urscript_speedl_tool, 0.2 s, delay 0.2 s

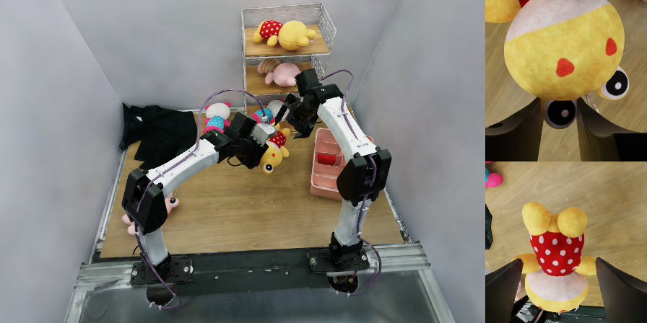R 142 699 618, -22 87 44, 83 40 -37, 81. L 25 748 518, 53 74 40, 60 1 -80, 31. Camera 935, -2 83 56, 100 3 0

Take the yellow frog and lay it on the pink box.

speedl(in_tool([0.000, 0.000, 0.000, 0.03, 0.00, 0.00]), a=5) # right
rq_move(0) # right
speedl(in_tool([0.000, 0.000, 0.000, 0.00, 0.00, 0.00]), a=5) # left
rq_move(255) # left
